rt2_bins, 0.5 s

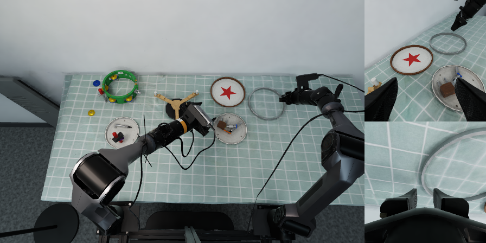R 505 -414 51, 51 8 -86, -18 98 -1, 26. L 373 -35 147, 59 -70 -40, -78 -63 -6, 75. Camera 36 50 851, 39 1 -92, 2 -100 0

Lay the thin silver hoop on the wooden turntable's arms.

0 128 128 126 128 128 128 188 124 111 112 127 133 119 63
